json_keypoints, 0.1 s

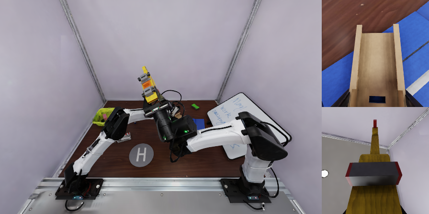R 203 41 425, 73 38 57, -11 89 -45, 44. L 428 -95 37, 44 -50 -75, -76 -65 -1, 64. Camera -171 0 651, 78 1 -63, 0 -100 -1
{"right": {"points": [115.6, -3.9, 356.9, 206.9, 13.2, 439.3, 199.9, 69.8, 410.5]}, "left": {"points": [374.9, -34.8, 126.3, 395.8, -122.0, 36.2, 459.4, -67.3, 37.1]}}

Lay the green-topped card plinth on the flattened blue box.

{"right": {"points": [115.5, -4.1, 357.0, 204.5, 32.7, 429.4, 202.3, 50.4, 420.4]}, "left": {"points": [373.4, -33.6, 121.8, 384.7, -125.9, 29.7, 464.1, -57.8, 30.6]}}
